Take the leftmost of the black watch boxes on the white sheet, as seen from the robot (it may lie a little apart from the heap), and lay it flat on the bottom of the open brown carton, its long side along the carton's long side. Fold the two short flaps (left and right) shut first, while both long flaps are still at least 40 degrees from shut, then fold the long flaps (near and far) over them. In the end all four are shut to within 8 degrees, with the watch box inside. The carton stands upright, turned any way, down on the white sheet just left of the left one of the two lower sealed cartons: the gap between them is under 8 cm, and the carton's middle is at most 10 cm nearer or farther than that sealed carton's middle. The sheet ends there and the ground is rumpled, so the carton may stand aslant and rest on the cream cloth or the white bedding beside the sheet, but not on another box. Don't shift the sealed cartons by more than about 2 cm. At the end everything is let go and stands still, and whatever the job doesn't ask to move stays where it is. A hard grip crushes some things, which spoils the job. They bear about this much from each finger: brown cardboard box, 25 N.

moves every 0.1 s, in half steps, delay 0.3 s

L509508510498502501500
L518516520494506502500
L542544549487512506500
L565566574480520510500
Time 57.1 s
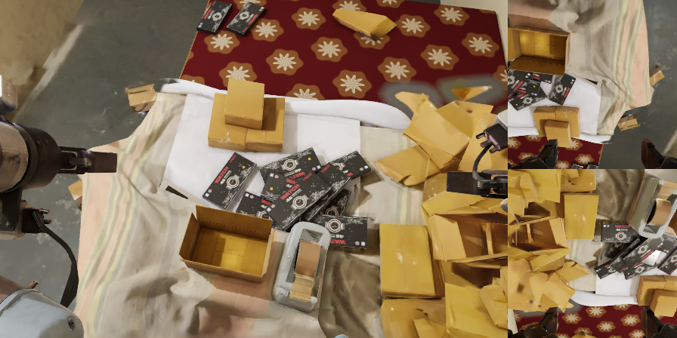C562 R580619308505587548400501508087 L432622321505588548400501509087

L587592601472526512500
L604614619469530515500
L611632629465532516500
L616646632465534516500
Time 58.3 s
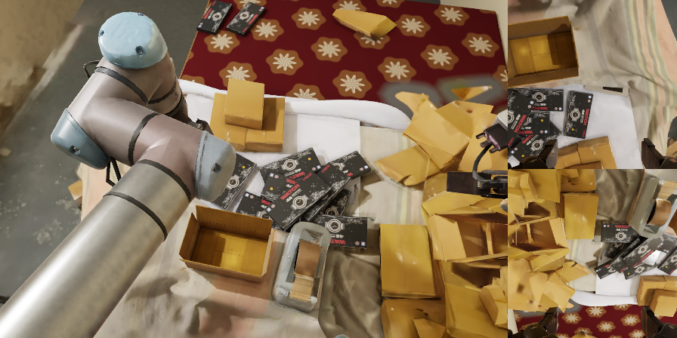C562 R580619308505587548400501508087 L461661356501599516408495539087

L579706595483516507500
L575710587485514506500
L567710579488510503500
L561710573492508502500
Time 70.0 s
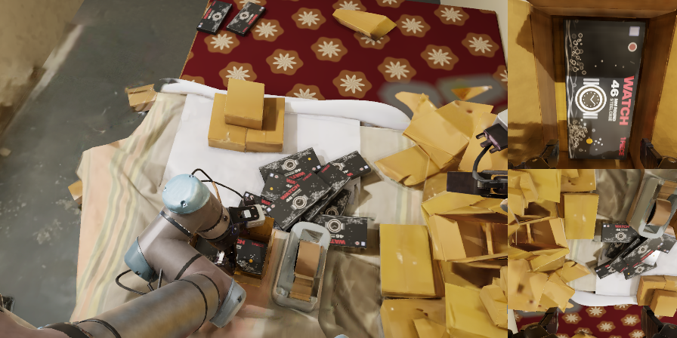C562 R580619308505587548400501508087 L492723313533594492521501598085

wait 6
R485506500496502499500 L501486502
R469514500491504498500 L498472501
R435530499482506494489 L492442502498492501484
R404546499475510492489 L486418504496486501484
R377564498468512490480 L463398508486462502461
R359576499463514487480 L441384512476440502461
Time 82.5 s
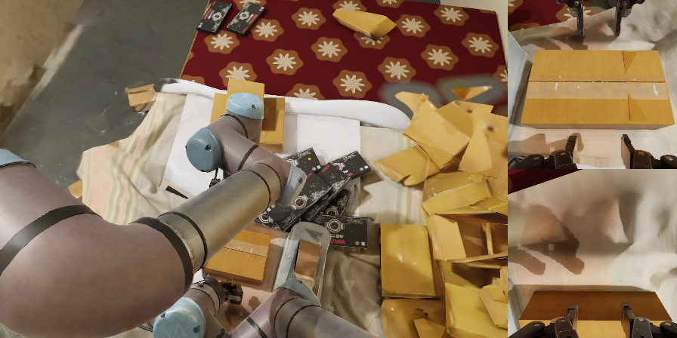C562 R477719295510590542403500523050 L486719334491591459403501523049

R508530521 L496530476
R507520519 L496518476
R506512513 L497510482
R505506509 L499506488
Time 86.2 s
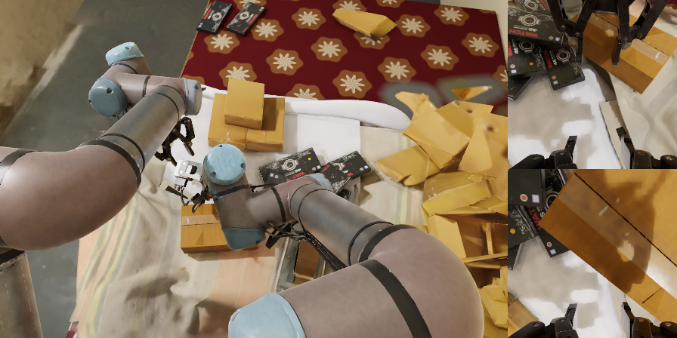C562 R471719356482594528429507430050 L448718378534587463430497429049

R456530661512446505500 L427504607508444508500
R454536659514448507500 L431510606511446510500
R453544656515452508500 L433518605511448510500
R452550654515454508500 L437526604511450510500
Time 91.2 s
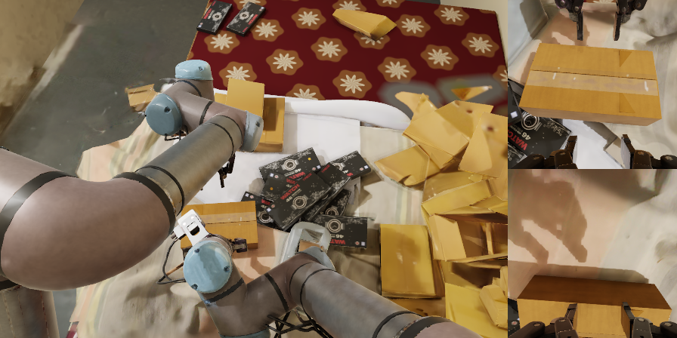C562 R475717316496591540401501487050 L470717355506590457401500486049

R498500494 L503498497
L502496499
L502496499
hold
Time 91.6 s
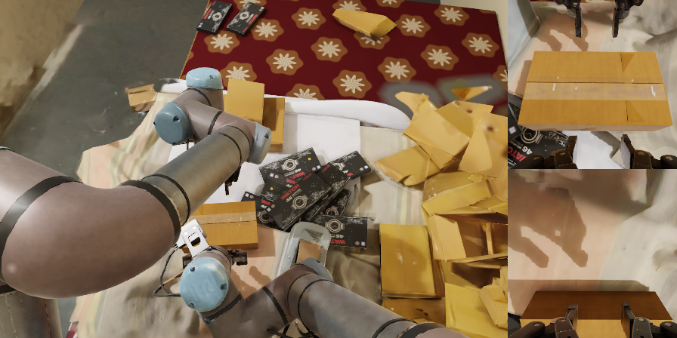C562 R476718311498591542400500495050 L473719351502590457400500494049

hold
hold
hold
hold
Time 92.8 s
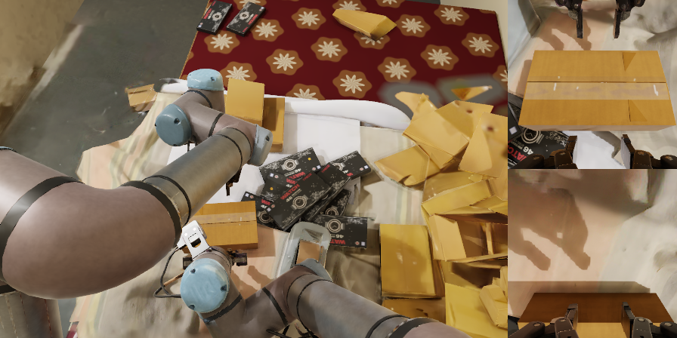C562 R476720311498591542400500495050 L474720351502591458400500495049

R500520523 L502522477
R500512516 L502514483
R499506513 L501508489
R500504508 L500502494
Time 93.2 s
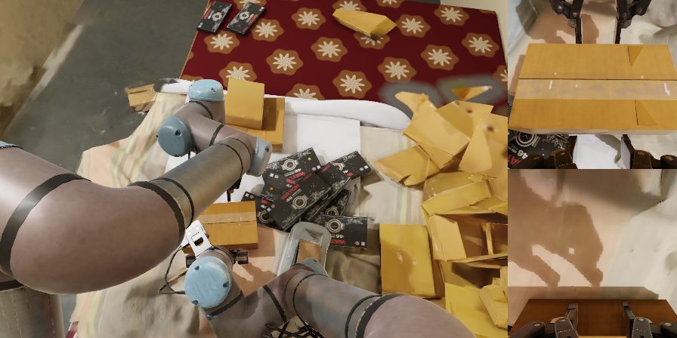C562 R476725313498591542400500495050 L474725349503591459400500494049

R500502506 L501500496
R500500506 L501500496
R499500504 L501500496
R501500504 L501500496
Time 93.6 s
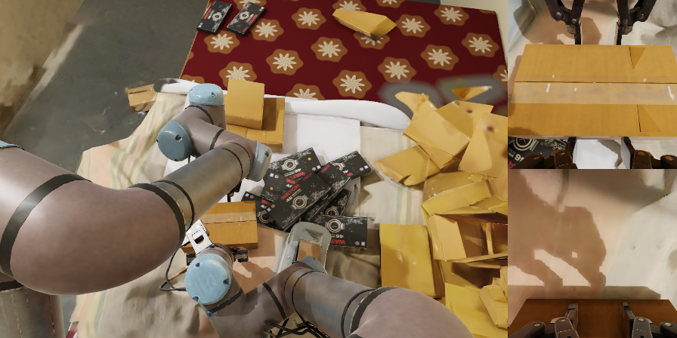C562 R476727315498591542400500495050 L474727347503591459400500494049

R501500504 L501502496
R501500504 L501502496
R501500504 L501502496
R501500504 L501502496
R501500504 L501502496
R501500504 L501502496
R501488504 L501488496
R501474504 L501476496
R501462504 L501462496
R500450506 L501452496
R500460506 L501462498
R500470506 L501472498
R500480506 L501484498
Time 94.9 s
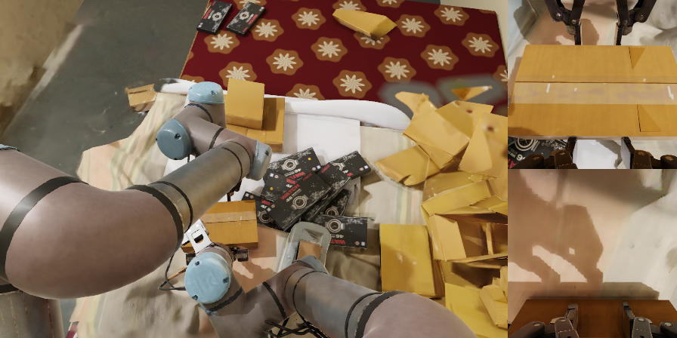C562 R476725315498591542400500495050 L474725347503591459400500494049

R500488506 L501492498
R500492506 L501496498
R500494506
R500496506
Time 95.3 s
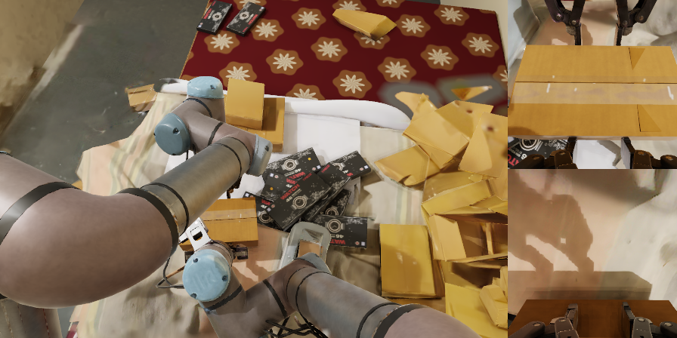C562 R476721315498591542400500495050 L474721347503591459400500494049

R500496506
R500496506
R500496506
R500496506
R500496506
R500496506
R500496506
R500496506
R499496513500496500500 L497498503498496501500
R497494519500492500500 L492498510496492501500
R494492541498482499500 L477496529494482500500
R493490558497472497500 L464496545494472500500
R492490577495462495500 L451498563491462498500
R490492592494456493500 L441498574491454498500
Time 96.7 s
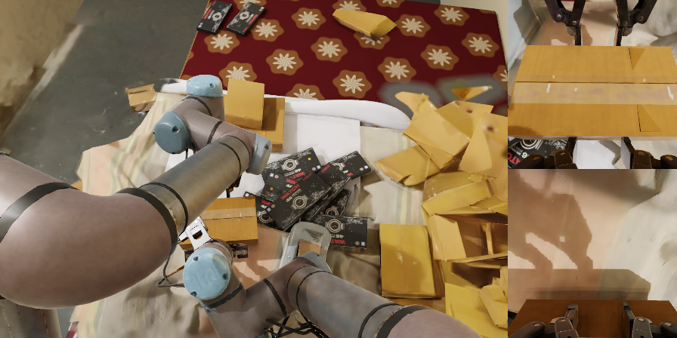C562 R476720315497591541400500493050 L474720348503591459400500493049

R490494608494448493500 L432498585489448499500
R489498619494442493500 L425500591490442501500
R487500628495438495500 L422500594492438500500
R484500635497434495500 L418500597492434500500
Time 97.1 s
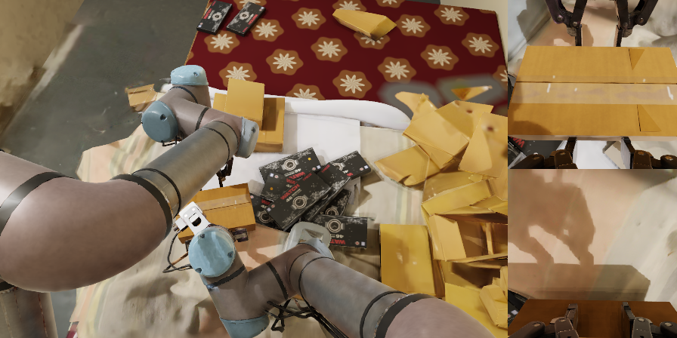C562 R475720323494592539402502479050 L468719355509590457402500479049

R482500640497434495500 L418500595492432500500
R481500644498432494500 L420500594492430500500
R479502646500434494500 L421500592493430498500
R478502649500434494500 L424500589493432498500
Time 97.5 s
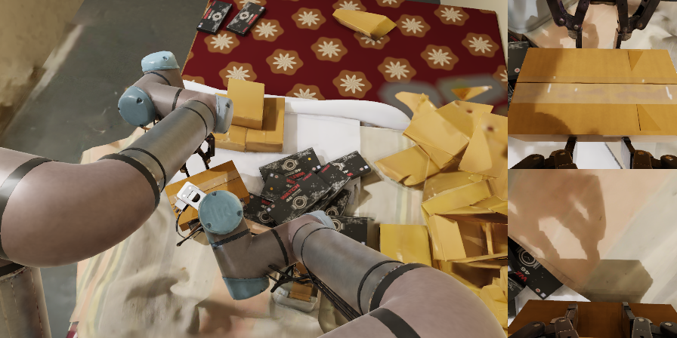C562 R474720337487593534411504455050 L459719367520589459411499455049

R474502650502436491500 L426500588495434495500
R472500650502436491500 L430500587495434495500
R468502651504440493500 L433500589497438497500
R464502651507442496500 L435500588498440499500
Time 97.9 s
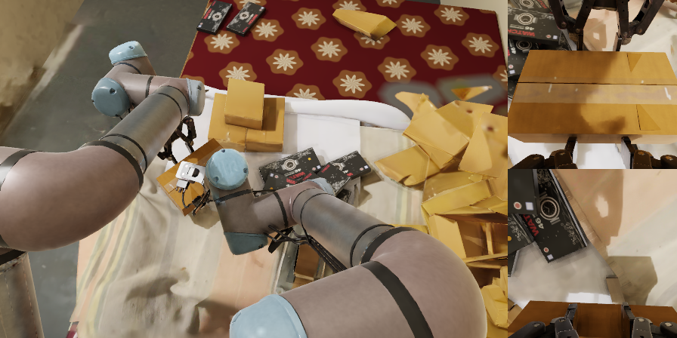C562 R472720352482594529424506435050 L450718377530588463425498434049

R460510652510446499500 L438500591501444502500
R456516651512450505500 L438502593503448505500
R451524650514452507500 L442508592506452507500
R451532648515454510500 L442514594508454508500
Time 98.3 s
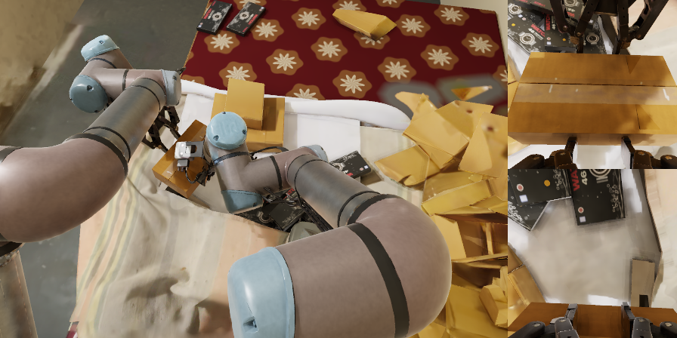C562 R469720370479595524444509418050 L441718388540587472445498416049

R448540645515458510500 L446522593508456508500
R447544643515460510500 L448530593508458508500
R448552636515464508500 L451540588508462508500
R448556630512466507500 L454546585508464506500
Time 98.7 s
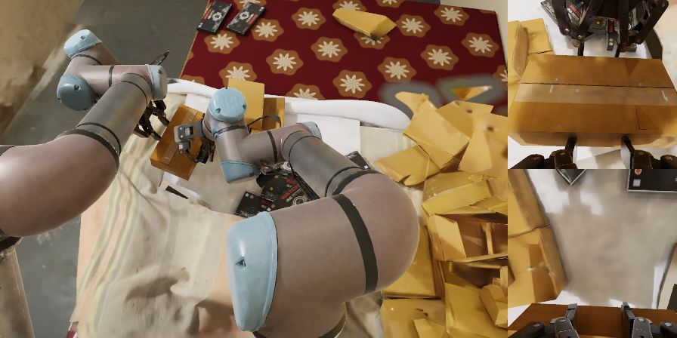C562 R463723390472593524464513407050 L433718401543589484467499406049

R453560612512472507500 L462552574506472507500
R458564596510478508500 L468558567506478507500
R466564573508484506500 L477562552503484505500
R473566555506490507500 L484566540503490505500
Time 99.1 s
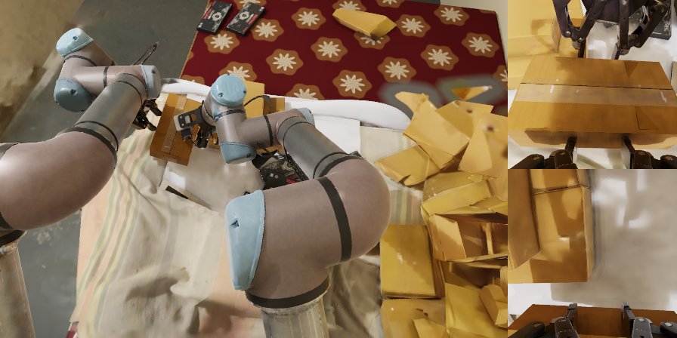C562 R458729406465591524478517404050 L426722412541591495483502402049

R481558536503494505500 L493560527501494504500
R487548520 L498554515
R490538511 L500544508
R491530506 L503536503
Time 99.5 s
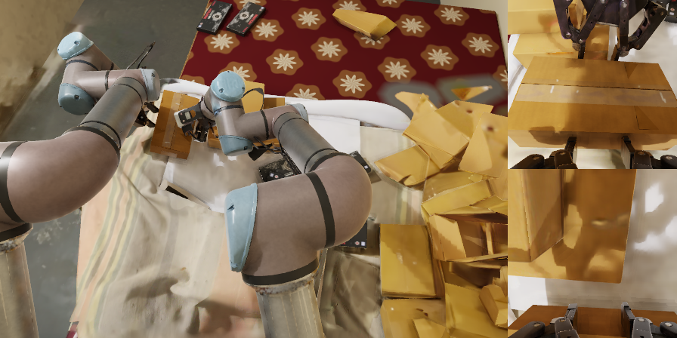C562 R454736415461589524485520403050 L423727418539592500490504401049

R493520504 L504526501
R494514502 L506520498
R494508502 L506516498
R494506500 L506512498
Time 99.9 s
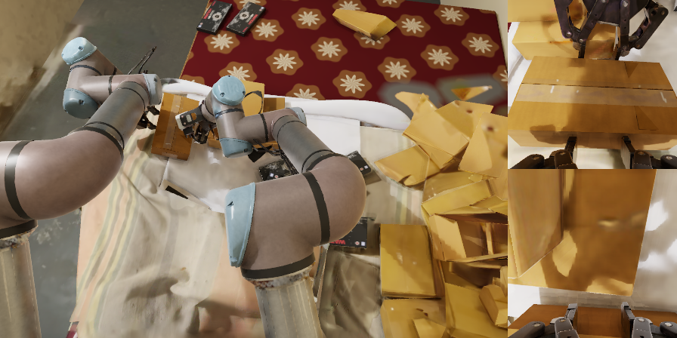C562 R453742418460588524486520403050 L421733420538593501491505400049

R494504500 L506510498
R496502499 L506508498
R496502499 L506508498
R496502499 L506508498
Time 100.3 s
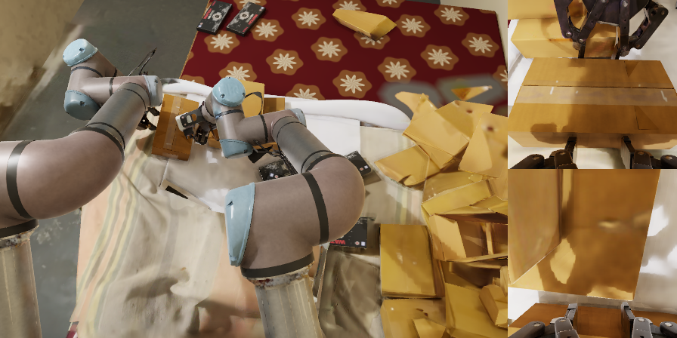C562 R453743418460588524486520403050 L421734420538593501491505400049

R496502499 L506508498
R496502499 L506508498
R494502500 L506506498
R494502500 L506506498
R494502500 L505506497
R494502500 L505506497
R496502499 L505506497
R502494499 L503506497
R510486497 L499504498
R519454495501500502509 L501506498
R527422493500500500509 L501506498
R540392487500500500518 L506506498
R549372481500500500518 L508508498
R558366468500500500521 L518510497
R565364458500500500518 L528514497
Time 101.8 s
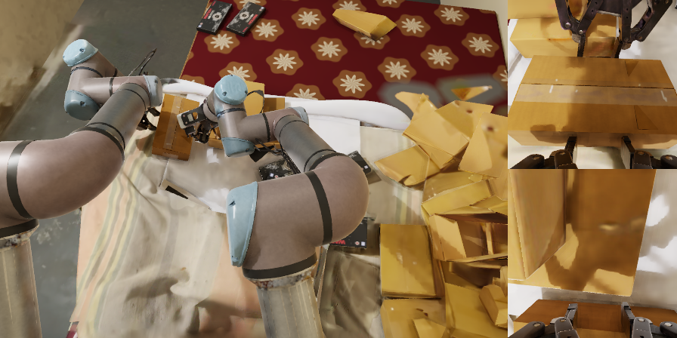C562 R455739417459588524486520403052 L421734420538593501491504400049

R572370445500500500520 L540518495
R577376438500500500517 L550522495
R567398441500500500514 L550520495
R558418447500500500511 L546518496
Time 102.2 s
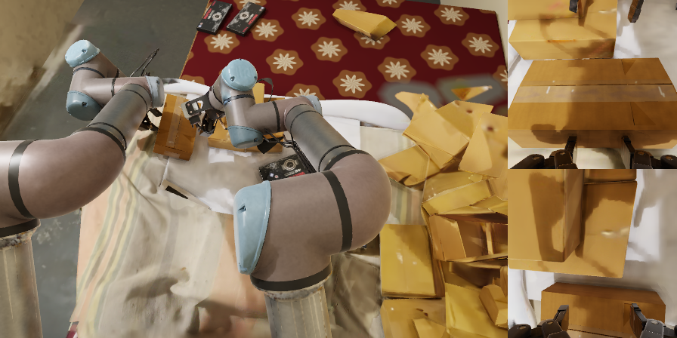C562 R461723414460588524486521403070 L423735420538593501491504400049

R540446462500500500505 L532514497
R527468476 L522510498
R515484488 L512506499
R509494494 L506504498
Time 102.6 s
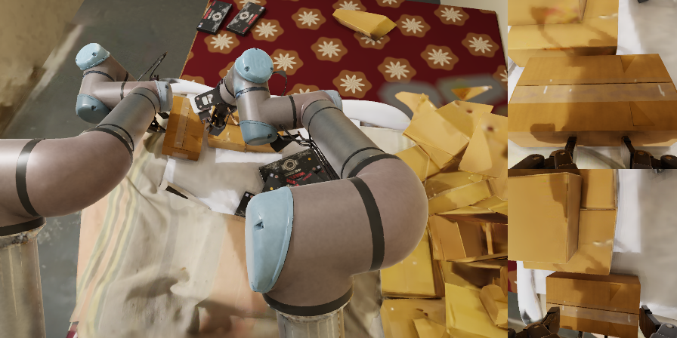C562 R469710407460588525486521403085 L429737419538593501491504400049

R503498497 L504504499
L502504499
hold
R499504502
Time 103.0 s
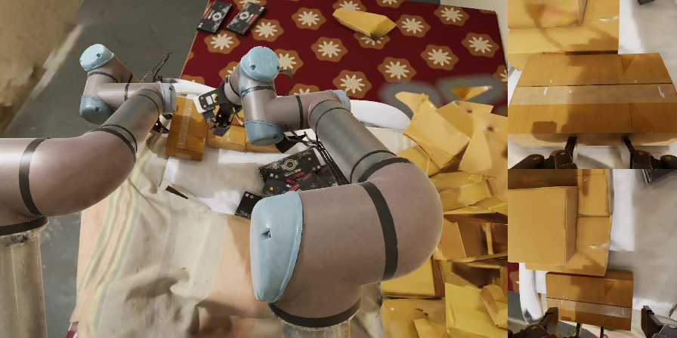C562 R471707405460588525486521403087 L431738419538593501491504400049

R499504502
R499504502
R499504502
R499504502
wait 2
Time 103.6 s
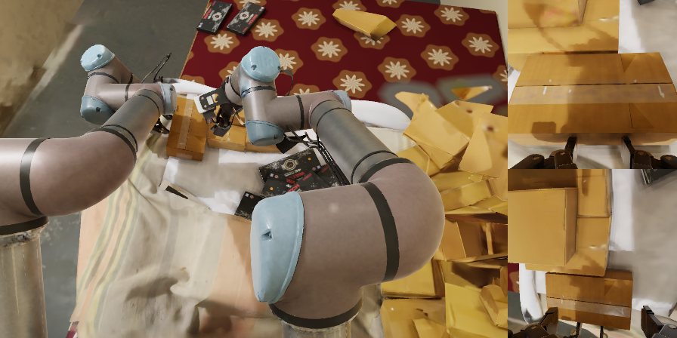C562 R472707405460588524486521403087 L431738419538593500491504400049

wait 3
L490490501
L480484501
L465462501500500500508
L453442502500500500508
L441406497502500499524
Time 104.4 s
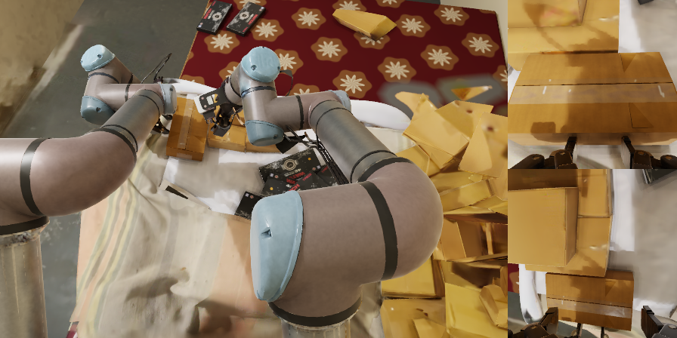C562 R471707405460588525486521403087 L431738419538593500491504400049

L433376491502500499523
L440360483502500499527
L448352475502500499526
L462372475500500500516
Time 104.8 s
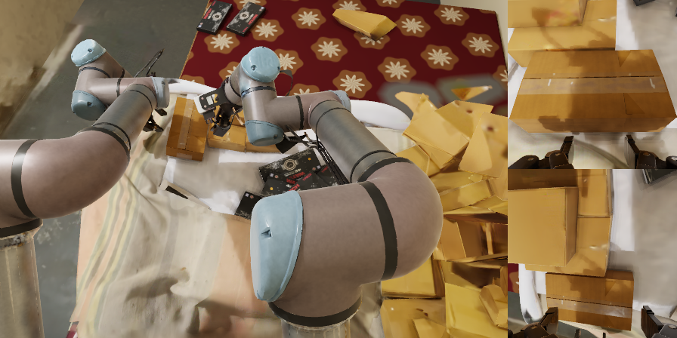C562 R471707405460588524486521403087 L426733419538593500491504400057

L475396478500500500514
L486428485500500500505
L493456489
L497474495
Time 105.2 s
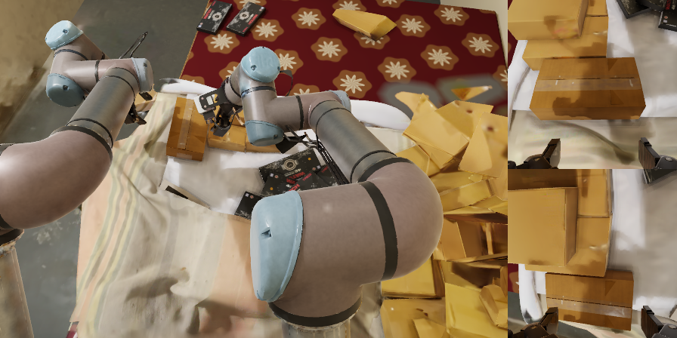C562 R471707405460588524486521403087 L420718417538592501491504400083

L498484499
L499490498
L499494498
L500494500
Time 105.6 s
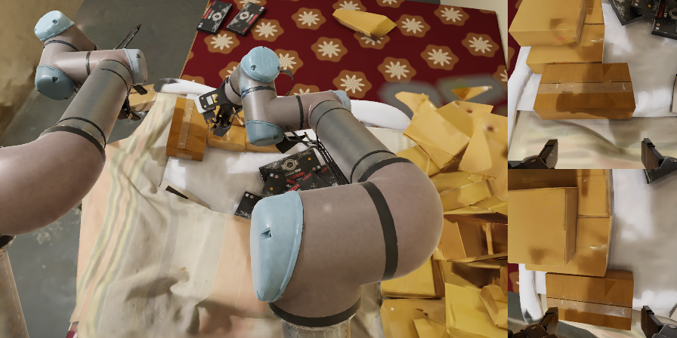C562 R471707405460588525486521403087 L418710415538592500491504400087

hold
hold
hold
hold
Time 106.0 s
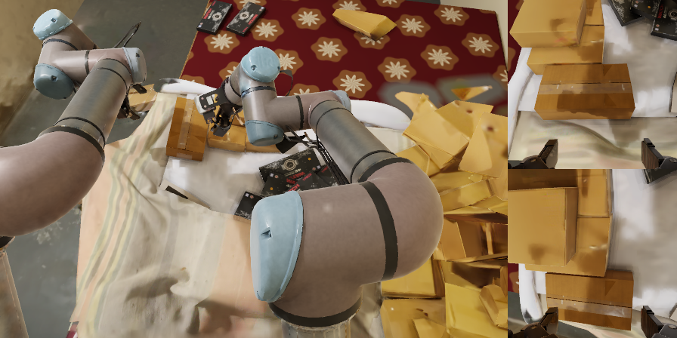C562 R471707405460588524486521403087 L418709415538592501491504400087

hold
hold
hold
hold
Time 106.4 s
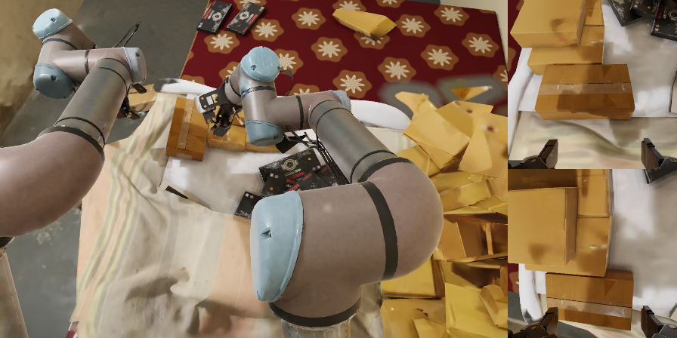C562 R471707405460588524486521403087 L418709415538592501491504400087

hold
hold
hold
hold
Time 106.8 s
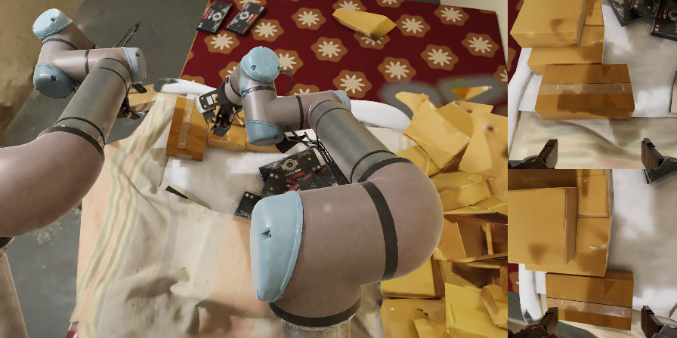C562 R471707405460588524486521403087 L418709415538592501491504400087

hold
hold
hold
hold
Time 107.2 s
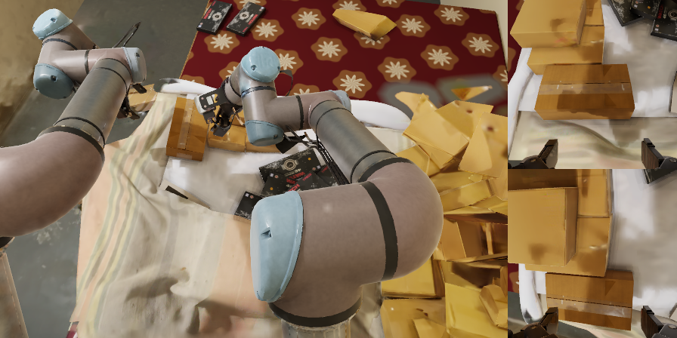C562 R471707405460588524486521403087 L418709415538592501491504400087

done
